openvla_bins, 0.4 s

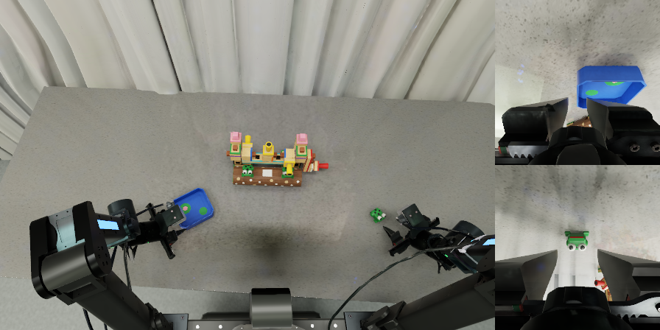R 433 178 888, -33 -23 91, -87 45 -20, 49. L -198 184 891, 58 4 81, -48 -79 38, 25. Camera 936, -2 -43 -90

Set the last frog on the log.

127 128 131 128 128 128 150 128 128 128 128 128 128 75
